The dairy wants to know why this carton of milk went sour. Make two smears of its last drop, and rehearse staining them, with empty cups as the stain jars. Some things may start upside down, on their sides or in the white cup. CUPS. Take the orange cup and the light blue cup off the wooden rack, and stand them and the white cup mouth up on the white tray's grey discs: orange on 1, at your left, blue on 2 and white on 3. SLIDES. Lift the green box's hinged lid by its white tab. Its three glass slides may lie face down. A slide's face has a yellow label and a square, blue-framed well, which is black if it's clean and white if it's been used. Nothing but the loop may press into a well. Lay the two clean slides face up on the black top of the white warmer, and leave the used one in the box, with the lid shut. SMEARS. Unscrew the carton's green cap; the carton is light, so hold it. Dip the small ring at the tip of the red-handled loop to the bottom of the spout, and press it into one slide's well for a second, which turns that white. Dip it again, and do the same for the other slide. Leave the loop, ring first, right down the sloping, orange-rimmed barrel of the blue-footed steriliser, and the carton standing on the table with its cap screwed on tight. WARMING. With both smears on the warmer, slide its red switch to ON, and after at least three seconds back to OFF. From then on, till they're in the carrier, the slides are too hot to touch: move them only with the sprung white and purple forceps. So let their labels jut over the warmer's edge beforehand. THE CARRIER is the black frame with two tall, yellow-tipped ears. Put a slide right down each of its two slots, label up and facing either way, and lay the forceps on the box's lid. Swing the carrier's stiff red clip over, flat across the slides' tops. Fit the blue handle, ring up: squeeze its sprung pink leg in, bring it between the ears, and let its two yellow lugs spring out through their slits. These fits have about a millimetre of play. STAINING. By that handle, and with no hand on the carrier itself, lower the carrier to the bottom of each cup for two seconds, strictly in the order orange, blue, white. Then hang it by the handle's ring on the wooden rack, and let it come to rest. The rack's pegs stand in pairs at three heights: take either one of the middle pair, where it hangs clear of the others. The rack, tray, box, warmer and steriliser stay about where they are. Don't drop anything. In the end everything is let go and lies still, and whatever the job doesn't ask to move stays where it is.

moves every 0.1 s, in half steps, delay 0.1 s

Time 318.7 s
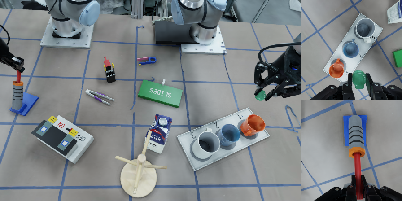C559 R387660374507598517406501534013 L593619328500600500416500554027

R500506494
R500506494
R500506494
R498506493
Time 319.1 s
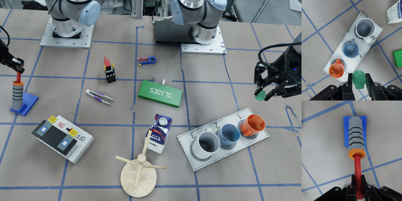C559 R387660374507598517406501534013 L593619328500600500416500554027

R500504496
R500504496
hold
hold
